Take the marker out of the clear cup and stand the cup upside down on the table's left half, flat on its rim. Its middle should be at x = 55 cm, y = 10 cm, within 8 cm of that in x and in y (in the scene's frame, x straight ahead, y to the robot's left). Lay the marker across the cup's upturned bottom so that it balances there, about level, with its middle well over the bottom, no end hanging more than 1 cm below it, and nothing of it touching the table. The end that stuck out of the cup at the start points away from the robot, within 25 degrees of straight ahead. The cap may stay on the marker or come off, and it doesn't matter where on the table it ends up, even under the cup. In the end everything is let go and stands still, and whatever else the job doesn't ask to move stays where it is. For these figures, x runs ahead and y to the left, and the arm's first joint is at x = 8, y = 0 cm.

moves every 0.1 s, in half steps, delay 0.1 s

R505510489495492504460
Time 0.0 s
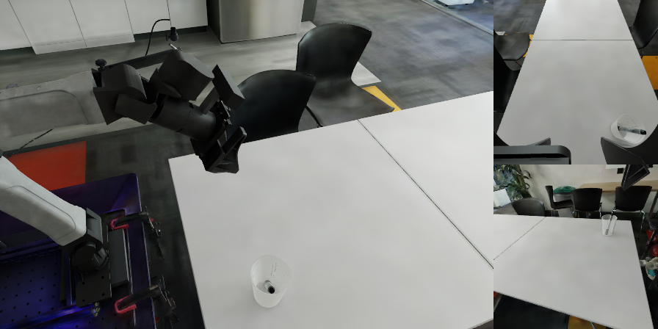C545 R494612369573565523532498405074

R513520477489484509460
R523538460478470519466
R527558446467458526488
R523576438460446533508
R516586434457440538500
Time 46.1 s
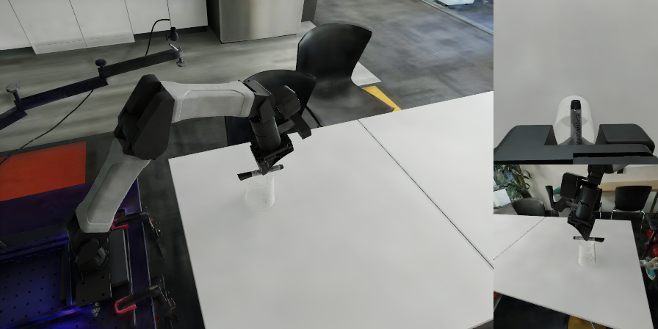C545 R515661401530595505533495406013

R501504506
R503496507
R503496507
R503496507
R503496507
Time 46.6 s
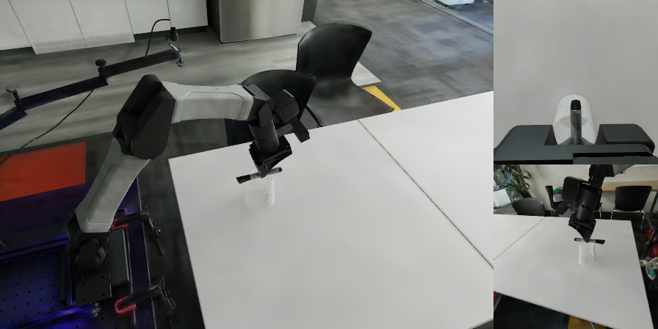C545 R515662401531595505533495406013

R503496507
R503496507
R503496507
R502496508
R503496507
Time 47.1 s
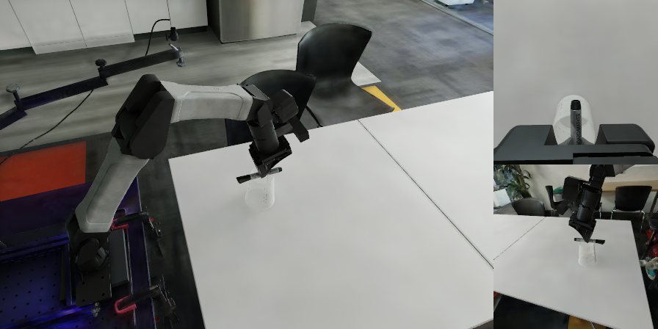C545 R515662401532595505533494406013

R502498504
hold
hold
hold
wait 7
R498496499501502503520
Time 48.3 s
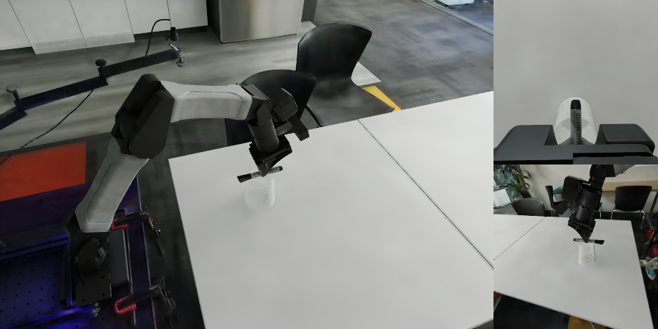C545 R515662402533594506533494406013

R498494499501502503520
R498492499499502502514
R499492497
R499476497
R499460497
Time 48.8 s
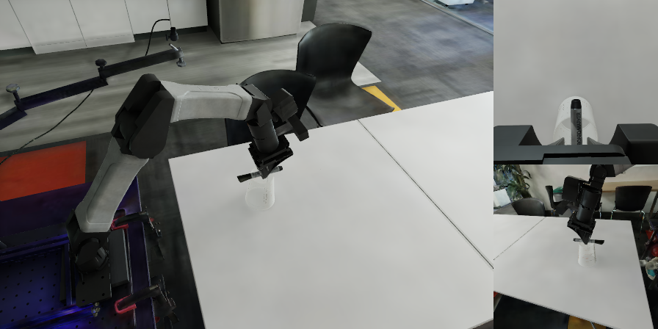C545 R514662402532595506532495406033

R497436498
R493418495
R472408488
R453402480
R444404479
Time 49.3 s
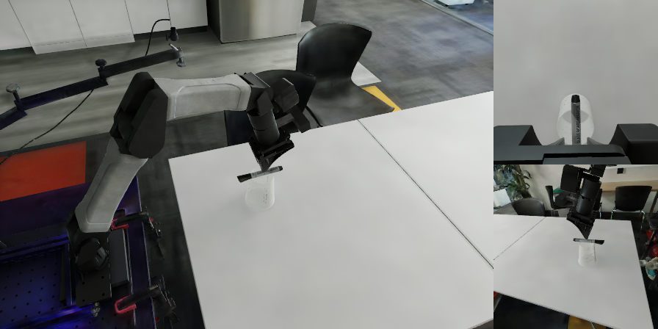C545 R513651401532595506532495405033

R444416479
R452444482
R459470482497500505500
R473488486495500507500
R481494489495500504500
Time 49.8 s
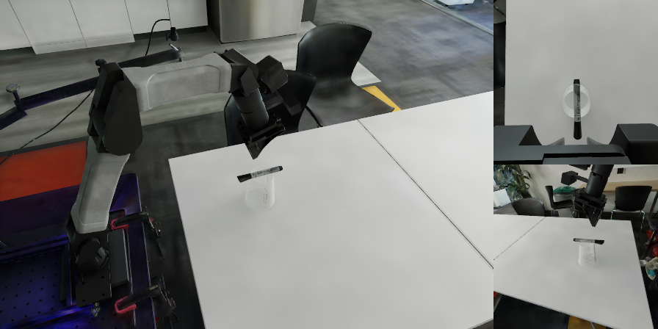C545 R506640399533594507532496405033

R488490492
R490490493
R490490493
R492490494
R493488495
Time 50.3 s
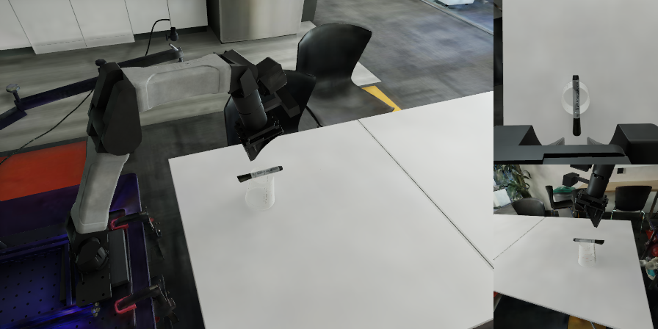C545 R505640399532595507532496405033

R495490497
R499492497
R501496498
hold
hold
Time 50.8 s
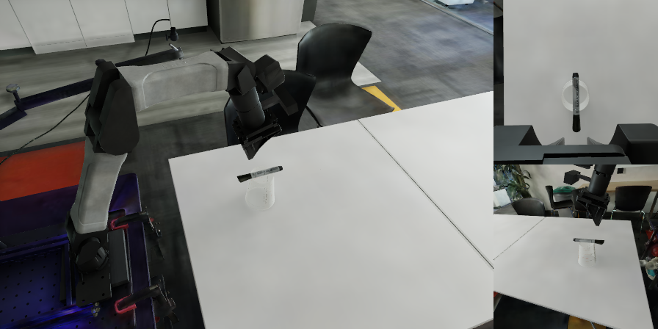C545 R504639398532594506532495406033

hold
hold
hold
hold
hold
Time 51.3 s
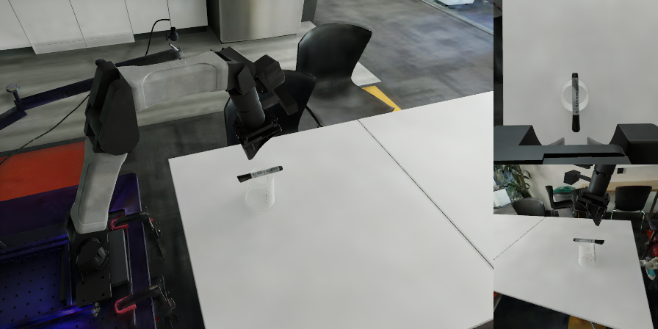C545 R504639398532594506532495405033

hold
hold
hold
hold
hold
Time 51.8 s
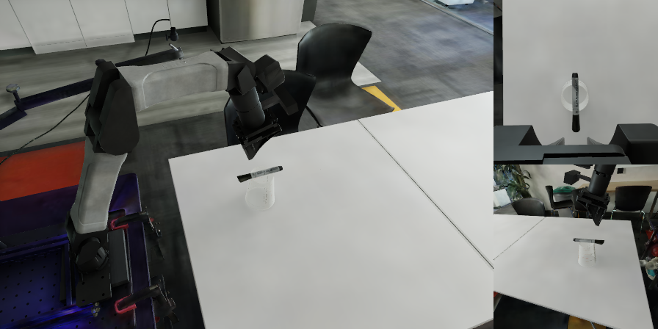C545 R504639398532594506532495405033

hold
hold
hold
hold
hold
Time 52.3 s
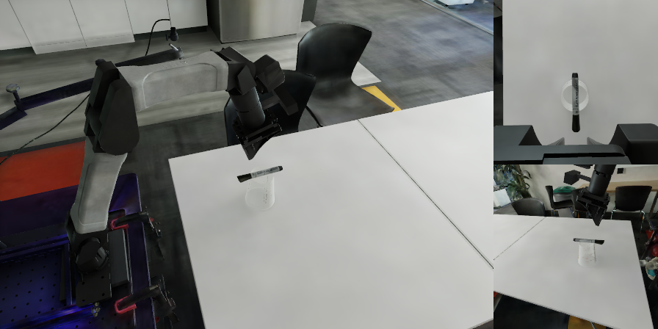C545 R504639398532594506532495405033

done
